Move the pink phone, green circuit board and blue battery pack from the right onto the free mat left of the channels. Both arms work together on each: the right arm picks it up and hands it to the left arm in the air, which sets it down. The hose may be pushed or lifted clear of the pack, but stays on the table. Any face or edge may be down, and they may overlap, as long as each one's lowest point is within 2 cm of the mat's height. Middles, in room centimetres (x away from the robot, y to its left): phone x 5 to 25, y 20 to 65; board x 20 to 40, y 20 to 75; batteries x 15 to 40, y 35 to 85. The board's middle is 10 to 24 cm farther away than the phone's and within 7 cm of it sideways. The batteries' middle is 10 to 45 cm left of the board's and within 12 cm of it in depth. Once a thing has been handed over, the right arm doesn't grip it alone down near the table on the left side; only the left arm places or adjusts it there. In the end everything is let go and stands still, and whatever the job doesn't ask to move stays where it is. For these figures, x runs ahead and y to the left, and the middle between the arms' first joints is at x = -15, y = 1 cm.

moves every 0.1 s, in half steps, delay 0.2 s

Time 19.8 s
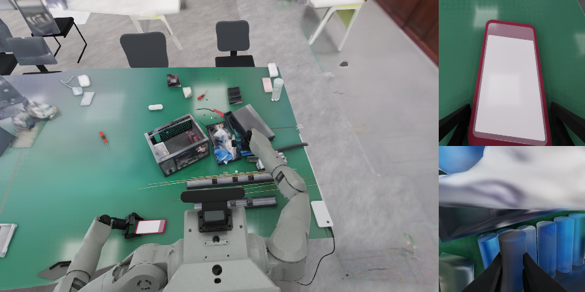C556 R536841470480597517493482598019e582766359 L380846341576565502505498400090e354761245

R613498508505494490504 L531420525
R621502509505494490500 L546418534
R608510508505494492490 L567426552
R593516511505496492490 L578434564
R573522512503498493504 L575452570504500499500
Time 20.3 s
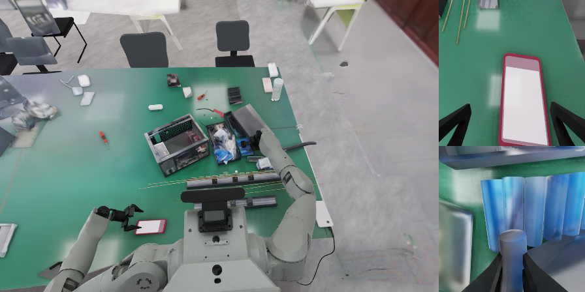C556 R556842470483597518486479597019e589764358 L387828348576565501505496400090e351755246

R543516508 L554464560507500500500
R529518507501500497490 L548476555
R513510506 L543482548
R516512506502500499504 L549484549
R515508505 L548478555
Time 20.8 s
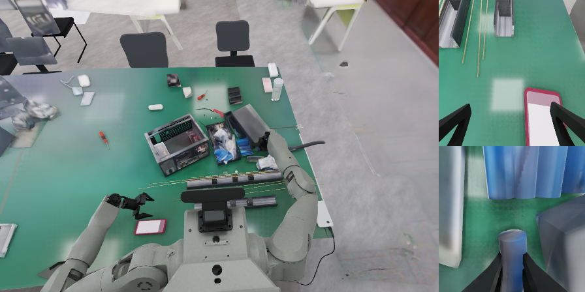C556 R568846472485597519484479596019e590763358 L404821361576565501505496400090e351759257

R520512506501500497490 L551476560
R517508503 L548478555
R511504502501500497522 L554478558506500498500
R507502500502500499522 L542482546
R507502500502500499515 L549480549
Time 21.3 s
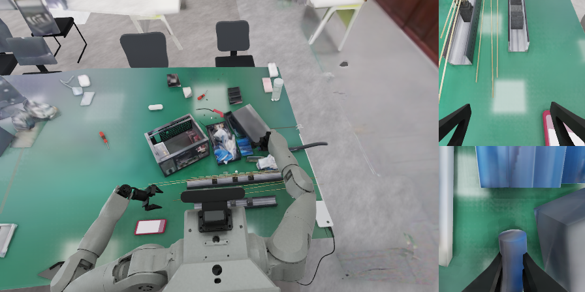C556 R569847473485597520484478596025e588763359 L414818373576565503505498400090e354765265

R507502500 L538486540
R506500501 L542484542
L545484543
L530488531
L513490516
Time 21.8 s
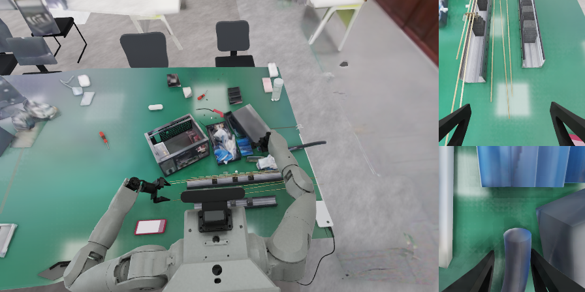C556 R570848473485597520484478596039e588763359 L425815382576565503505499400090e358772273

hold
L496502498
hold
L498502497
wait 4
R498482497
R497464495
R497448492498506504500
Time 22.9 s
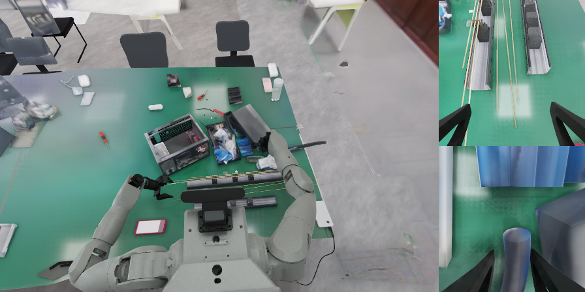C556 R569847473485597520483477596039e590763358 L427813384577564504505500400090e360774277

R498442489498512508500
R495444489499520517509
R491452487496526524509
R489474479494532528513
R484484479495536532509
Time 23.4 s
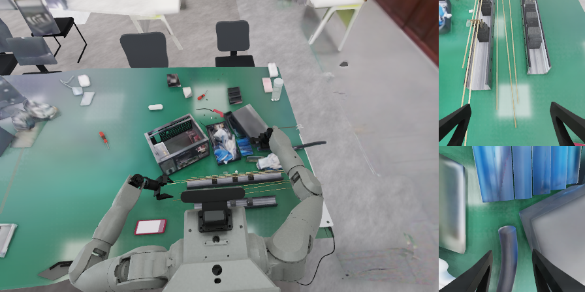C556 R565832472476595522498477597047e597762354 L427813384577564504505500400090e360774277

R480490477494536535513
R481490479493536533509
R481490479493536533530
R480488480494538535526
R480494480495538532514
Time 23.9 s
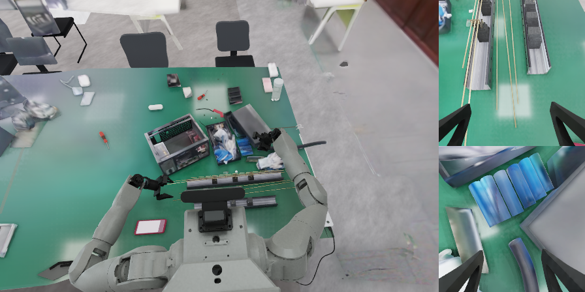C556 R560826468457585529535486592075e602768346 L427813384577564504505500400090e360774277

R480500480497540528500
R475508483498542523500
R471514485499542520500
R459520489500544519500
R452526489500544519500e427578450
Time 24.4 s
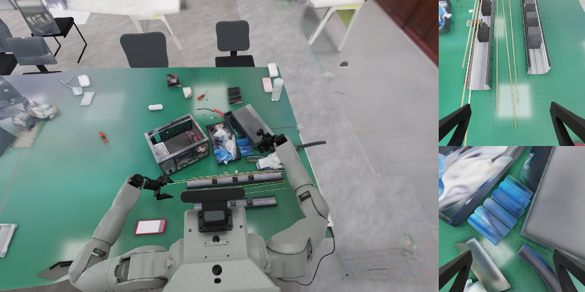C556 R559822468454574549570497571089e600779334 L427814384577564504505500400090e360774277

R449530488499544517500
R450528490501546516500
R448526493499544517500
R447528496498540516500
R451534501494532513500
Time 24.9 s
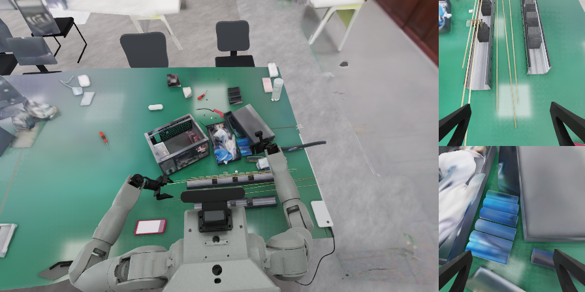C556 R553826468470567568593505537089e583794325 L427814384577564504505500400090e360774277

R453536505490524511500
R458530509488510508500e459500517
R469526511489502505500e486492523
R500508512
R514498507
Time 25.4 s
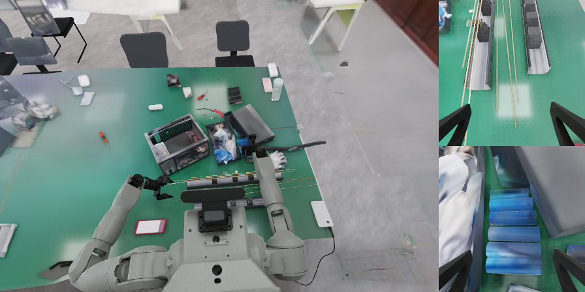C556 R541835469475570567597515520089e566800324 L427814384577564504505500400090e360774277

R507498500
hold
hold
hold
R501522509494502499500
R500544519492502498500
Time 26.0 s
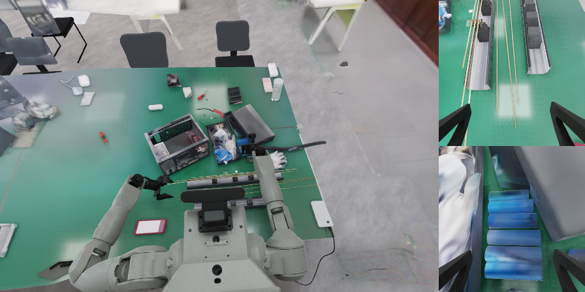C556 R543835470477570567597514519089e566799327 L427814384577564504505500400090e360774277

R495548518489500498500
R484530515492498498500
R474514512496498501500
R469508508496498501500e495490518
R474510500e502494511
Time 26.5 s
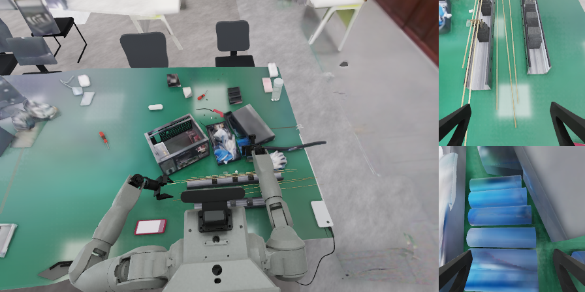C556 R544844473479576562598513517089e565797331 L427814384577564504505500400090e360774277

R486510500
R488508503500498500500
R489510505501498497500
R496510512503498486500
R505510518505500478500
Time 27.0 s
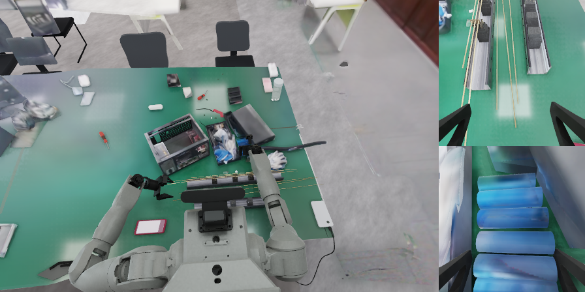C556 R541846474480577561598511517089e564795333 L427814384577564504505500400090e360774277

R500508512503500486460
R499506503501500494460
R499506498499500498460
R500506500500500500460
R500506500500500500460
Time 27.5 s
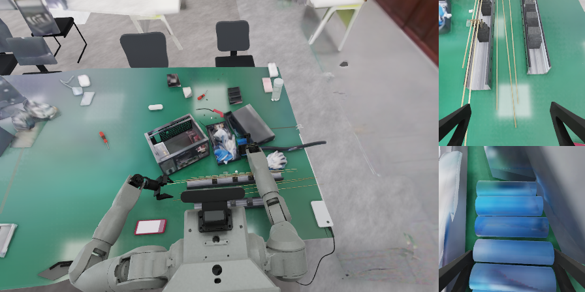C556 R541846477487577562598502518085e563794336 L427814384577564504505500400090e360774277

R502506499
R502504499
R500504500
R499504498
R502504499
R502504499
hold
R501504497
R502504499
R502504499
R502504499
R502504499
R502504499
R503494498 L510502501
R506484498501500497490 L520502501
R507464496506500498490 L525502505
R503446493510498501490 L531502504
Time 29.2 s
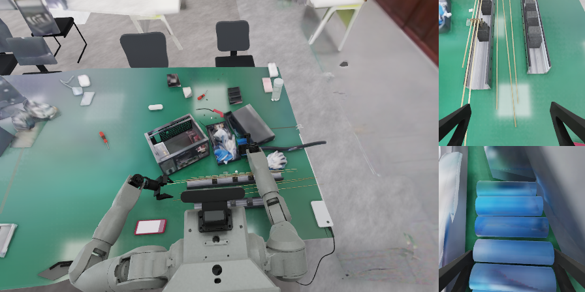C556 R541846477487577563598502518085e564795334 L427814384576565504505500400090e360775277

R501420490517494503490 L533500507
R503402491521492503490 L536500508
R492390477525484505490 L542500509
R481396460523476506490e582502454 L546500508
R461418433516466506490e597494451 L550500508
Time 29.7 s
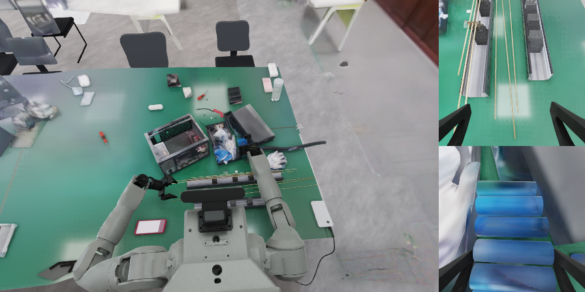C556 R540833470483571569597499524085e572797326 L435816384576565503505499400090e363778278

R452434416511458502490 L553500508
R442444404508452502490 L554500510
R434448400507450503490 L553500511
R431450399506448501490 L551500512
R435452401504450499490 L548498511
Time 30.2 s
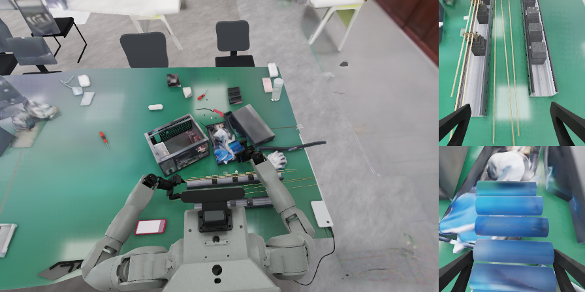C556 R524822445453566559579501562085e593794316 L448817386576565503505499400090e369783282

R439456406503450498490 L545498511
R442458411504450495490e570446519 L544498512
R445462416503450493490e561442532 L538500511
R451460422502448492490 L535500510
R457460430503450491490 L530500509
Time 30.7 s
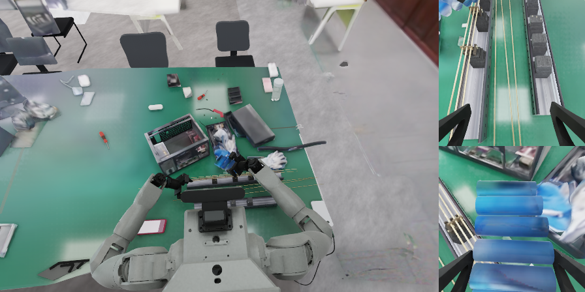C556 R508820417436571530543500590085e608785316 L457818387576565503505499400090e374787285

R453464428502452492490 L525498510
R448466429501454494490 L521498510
R448468431501456494490 L518500510
R460470450501464494490 L517500508
R466468463501472497490 L516500506
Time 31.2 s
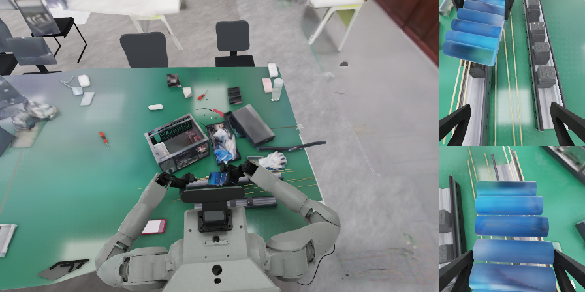C556 R498819399437577504507500600085e614777323 L462818388576564503505500400090e376789287

R480470487503486501490 L510500505
R487474499504494502490 L506498506
R490480499 L503500505
R489480498 L501500504
R489480498 L502500503
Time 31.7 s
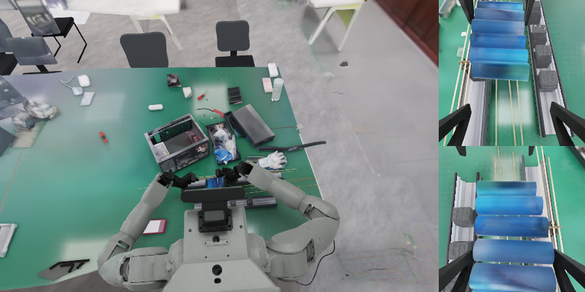C556 R496818395439579498496500600085e613774328 L464818389576564503505500400090e378789288

R489480498 L502498503
R492484498
R494490499
R496494501
hold
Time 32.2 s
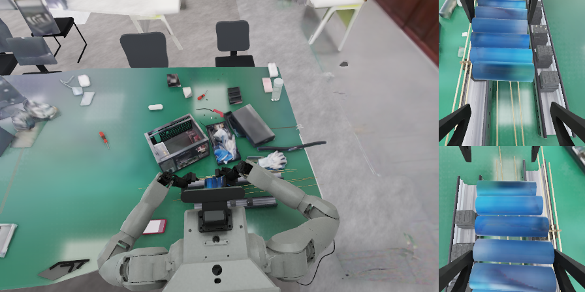C556 R495816394438579497495499600085e613774328 L464818389577564504505500400090e378790288

hold
hold
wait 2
L510500505
L523500509503500501500
L535498513
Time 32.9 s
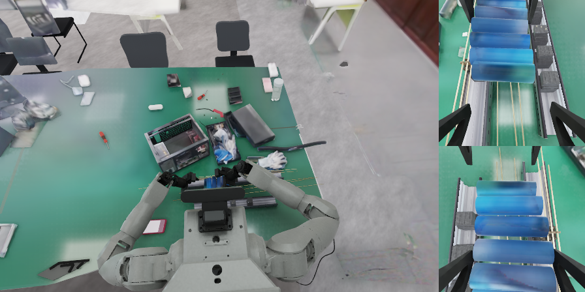C556 R494816394438578497495499600085e613774328 L464818389576564504505500400090e379790289

L540496514504500499500
L539496513
L536496508
L533498502
L533498502
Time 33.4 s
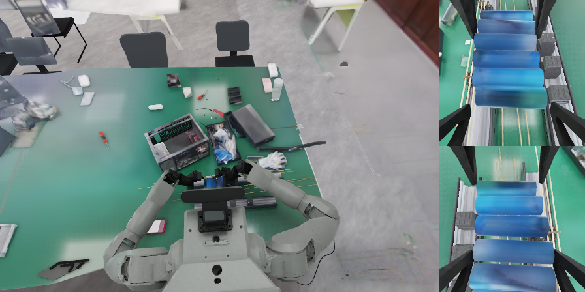C556 R494816394438578497495499600085e613774328 L473818392576564506505503400090e383793292

L533498502
L534498501
L530498502
L523498502
L513498501500500500460
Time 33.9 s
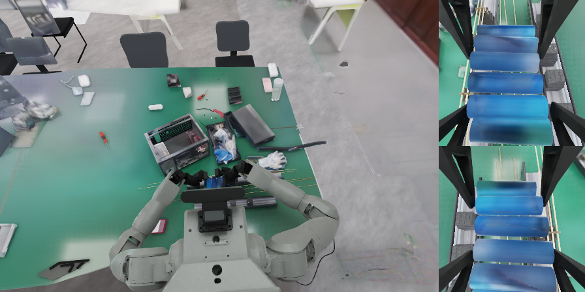C556 R494816394438578497494499600085e613774328 L482818393576564506505503400090e388795295

L504500499500500500460
L501500497499502498460
L501500497499502498460
L501500497500500500460
hold
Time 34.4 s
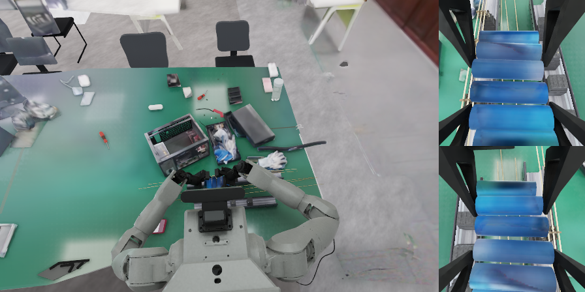C556 R494816394438578497494500600085e613774328 L482818393576564506505503400085e389795295

hold
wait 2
R500500500501500502514
R500500500500500500505
R500500500500500500505
R503504501
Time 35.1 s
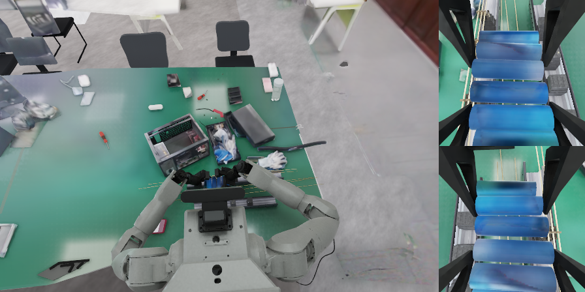C556 R494815394437578497494499600086e613774328 L482818393576565507506503400085e389795295

R505512497 L506490501
R505510497 L503488505
R503506498 L502490503
R510496501 L497492502
R516486502 L493496500
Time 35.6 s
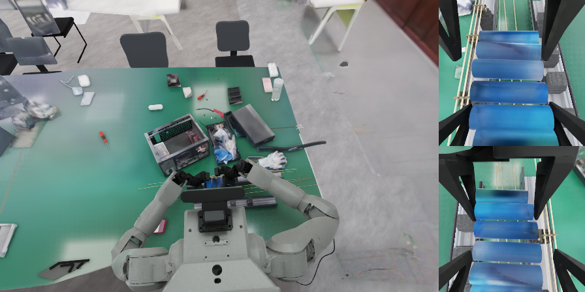C556 R494814395437578498494498600089e613774328 L482820392576565506506502400085e388795294

R524484508 L467500498
R533482514 L448502493
R544486526 L414508489498498501490
R548488533501502497500 L392512485497496502490
R556494545 L375514477497494502490
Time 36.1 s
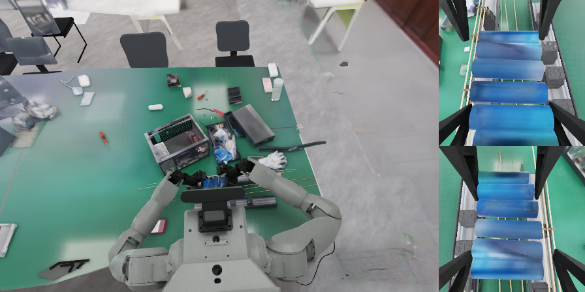C556 R498811396437578497493499600089e616771328 L474818392577564507506504400085e383793291

R562498550499502496500 L365518473497492502490
R567504559500502493500 L364518467497490502490
R569508565500502493500 L363522463495490503490
R567512566501500494500 L362524464495490503490
R567514566501500494500 L361522467496490501490
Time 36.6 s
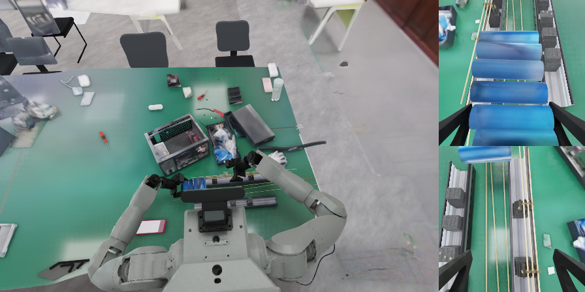C556 R513811409440580497495499600089e619766331 L442818388576564512513503401085e369783278

R568516563500502493500 L361520467496490501490
R568514563500502493500 L362522464494490502490
R568516563501502494500 L362522464494490502490
R565518563501502494500 L362522464494490502490
R566522560500502493500 L361520467495490503490
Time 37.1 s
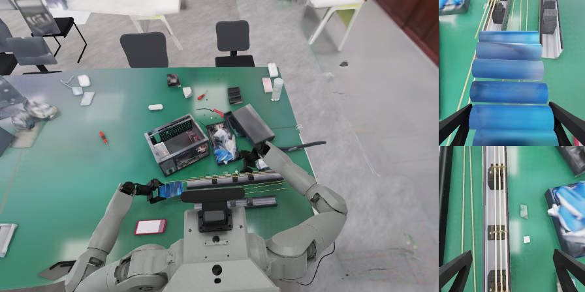C556 R529814425444583498495499600089e619763335 L408820382575563518521502402085e359772265

R562522558499500491500 L361518467495490503490
R558522560500500493500 L360516469496488501490
R558522560502500492500 L360516469496488501490
R559526557501502490482 L360516469496488501490
R559528554499502491482e468504528 L360514469496490501490
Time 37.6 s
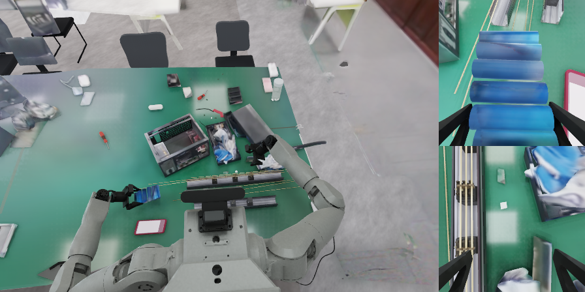C556 R546821439450587499496498600089e615761341 L374822376573564524530501405085e353764259

R550528551500500493487e465508527 L363514473497490502490
R540532546499500496500 L364514474497488502490
R529534534499500496495 L376520478498490501490
R524532530499500496500 L385528482500492500490
R516530521 L408538484
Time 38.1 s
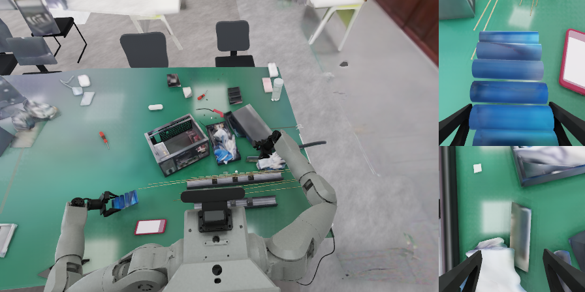C556 R560829451456590500497499600065e609761347 L342827368571565528537499407085e351761261

R508526516 L424540486e497500543
R502524506 L443536490e496498538
R497522502 L451526491
R497514499 L467506500
R499508498 L484496505
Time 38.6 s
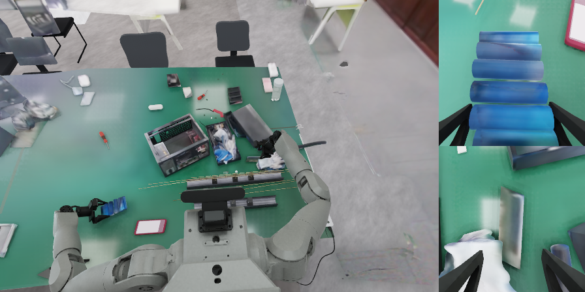C556 R562835454457590499496499600064e604762350 L326838363571564528538499407085e351762269

L494498499
L495500496
L495500496
L495500496
L495500496
L495500496
L496500498
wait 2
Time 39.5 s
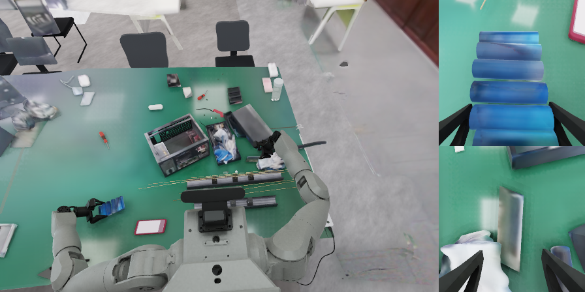C556 R562835454457590499496499600064e603762350 L324838364571564529538500408085e351763272

hold
R484502498501502497500 L497510499
R470504498 L498522501500498500490
R448508493500504500500 L502534503
R437514491500506500500 L505540504
R439526490 L507534507e504506517
R447534492 L505524508e500498514
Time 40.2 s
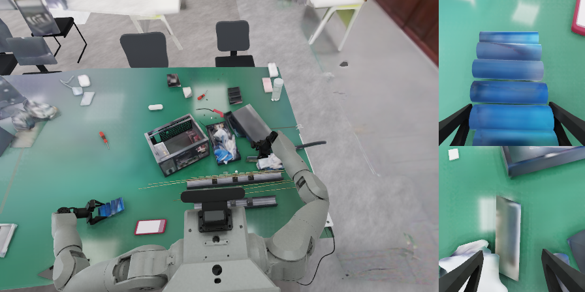C556 R555836454458591502500498600064e601764350 L323843363570565529540499408085e352764274

R463538495 L497508509
R476538496 L492502510
R491536497 L497508507
R498534497 L502512503
R504528499 L505508504e498496501
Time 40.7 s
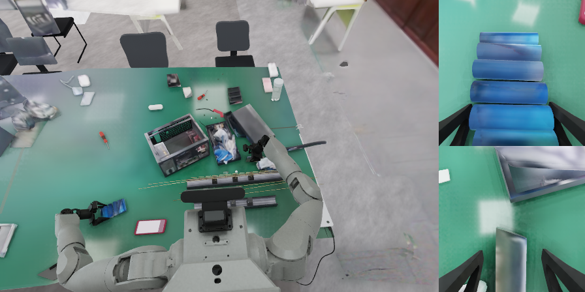C556 R546845453458591502500498600064e596767351 L323847364570565530540499408085e353765277

R502522499 L507508503e495494496
R499512498498502501460 L504504502501498502514
R497504499498502501460 L504506499498498501507
R497500499500500500460 L504506499498500501506
R499500498500500500463 L504508495
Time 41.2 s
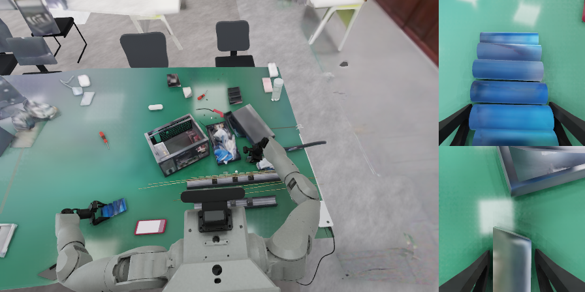C556 R547849453458591501500499600037e594769351 L323847365570564531540500409087e353764278

R497500499500500500463 L505508497
R500500500500500500463 L501508494
L501504497
hold
hold
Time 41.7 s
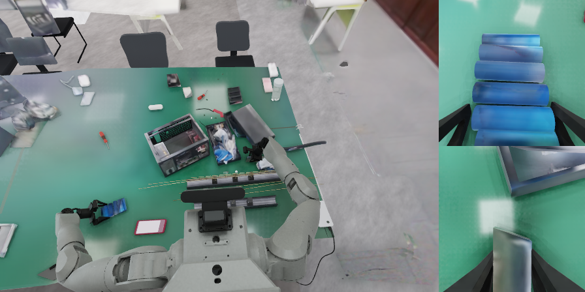C556 R547849453458591501500499600037e593769352 L323847365570564531540500408090e352764277

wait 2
R496500512500504500490 L498488501
R495500525500508500490 L496474501
R487498539501520502490 L500456500
R481498548503530501490 L502440503
R479498545501538502490 L518428505
R477498539501544502490 L533424507
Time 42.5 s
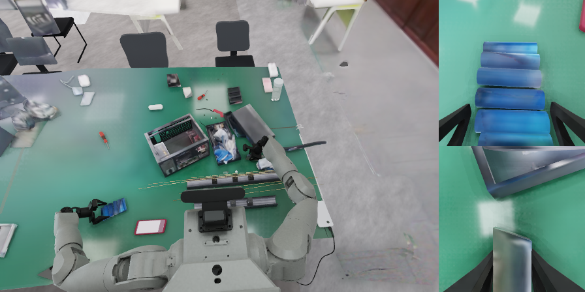C556 R546849459459591507513499599037e590769353 L324840366570564531540500408090e349759273

R480500528498548501490 L557434506497506499500e463424462
R488504508498526501490 L549460502497506499500e475444476
R490504507498526501490 L554462503497508499500
R494500509500520500490 L537480502
R489502509498526501490 L568484501497508499500
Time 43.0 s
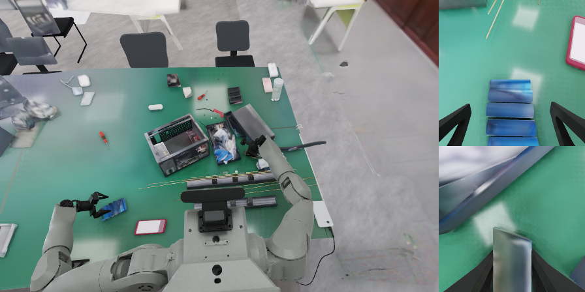C556 R544849467463591521546498589037e586772353 L334826370570564530539501408090e343746266

R488500515499538503490 L588478514500508500500
R488500515501538502490 L618480511499514498500
R485504503498528501490 L619486513499514498500
R488504500498514501526 L620488515499516498500
R490500499499504503526 L621486517499516498500
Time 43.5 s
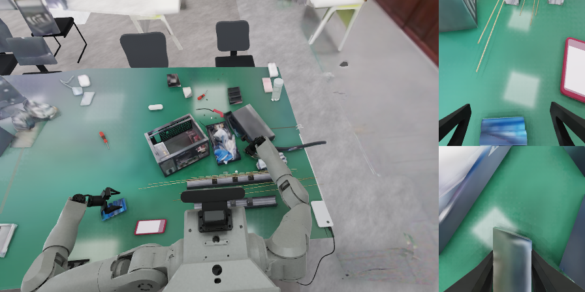C556 R544849470471591531569498572037e583776351 L356820374573564525531501405090e341742264

R493500497499500503522 L621482524501514497500
L621478528502512496500e518546512
R506498494 L620476529503512498500e522554515
R513498487 L623480527504514495500
R522500476 L624482524502514496500
